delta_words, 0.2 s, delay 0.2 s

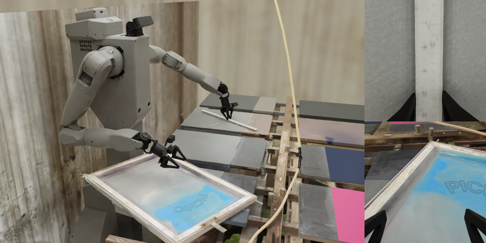R -8 758 1502, 87 38 -32, -35 2 -94, 89. L 340 848 2399, 23 94 -24, -77 2 -64, 29. Camera 873, 0 34 94, 100 0 0

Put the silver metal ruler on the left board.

L right 3 down 5 tipaway 0 open 25
